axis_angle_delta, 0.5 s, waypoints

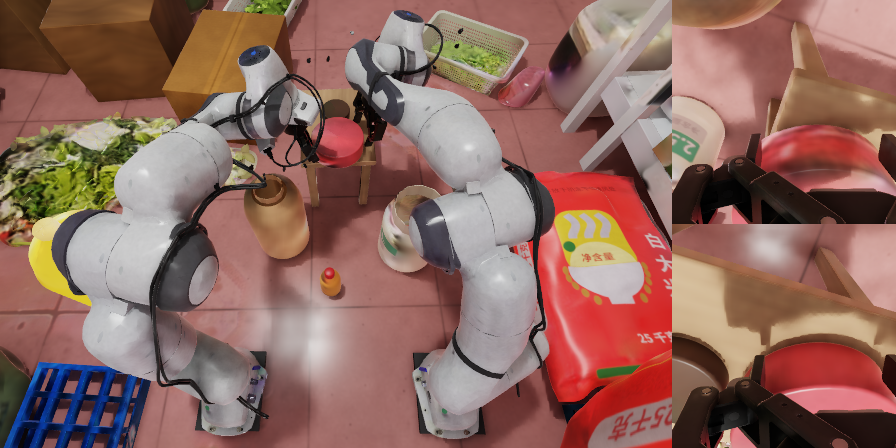R 624 -62 303, -10 25 -96, -94 -35 0, 88. L 569 83 306, 9 -25 -96, 94 34 0, 88. Camera -83 -12 1107, 46 2 -89, 1 -100 -2

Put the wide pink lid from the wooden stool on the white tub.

right position: -0.4 1.0 0.0; rotation: 0.93 0.25 -0.28 0.6; gripper: 8.8
left position: 0.7 -1.7 -0.6; rotation: -0.95 -0.08 0.31 0.8; gripper: 8.8
